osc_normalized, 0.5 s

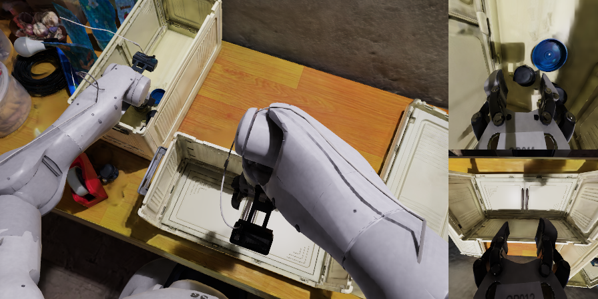R 325 -8 281, -19 -3 -98, -2 100 -2, 55. L 566 434 52, 31 24 -92, 3 -97 -24, 71. Camera 182 6 938, 33 12 -93, 35 -94 0

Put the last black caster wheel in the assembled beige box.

[0.000, 0.000, 0.000, 0.000, 0.000, 0.000, 0.11, -0.136, -0.022, 0.403, -0.010, -0.022, -0.113, -0.13]
